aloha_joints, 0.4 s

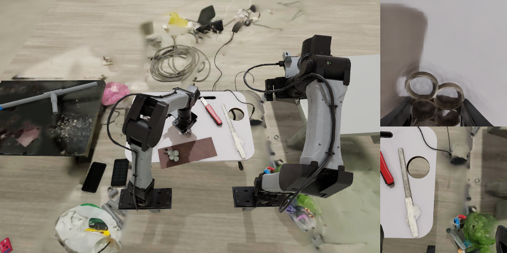R joints -12 77 98 -84 -6 -12, 278 -270 311, 47 0 -88, 2 -100 1, 98. L joints -27 114 75 -52 0 -74, 313 66 14, -1 0 -100, 73 -68 -1, 42. Camera -158 33 848, 50 1 -86, -2 -100 -2
[-0.478, 1.996, 1.311, -0.899, 0.005, -1.296, 0.43, -0.208, 1.349, 1.717, -1.460, -0.100, -0.209, 1.00]

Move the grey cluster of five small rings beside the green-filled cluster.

[-0.483, 1.974, 1.382, -0.996, 0.005, -1.293, 0.00, -0.208, 1.349, 1.717, -1.460, -0.100, -0.209, 1.00]
